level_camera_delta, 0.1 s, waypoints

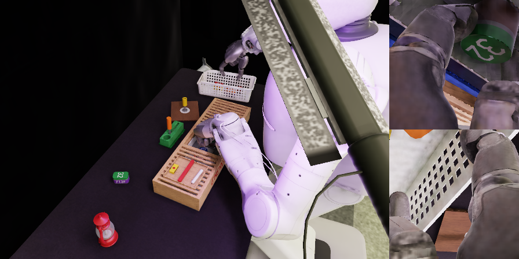R 178 688 1175, 6 99 11, 87 0 -49, 59, tips -56 -60 202, -53 -131 202, -26 -77 96, -5 -81 91, 14 -87 80. L 70 770 816, 10 96 26, -89 -3 45, 29, tips -43 77 196, -43 117 196, -22 72 103, -2 75 100, 16 82 88. Camera 804, 0 66 75, 100 -1 0

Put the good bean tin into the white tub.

R500501500500500500502t500499500i500501500 L500501499501500499509t500499500i500499500l500500500
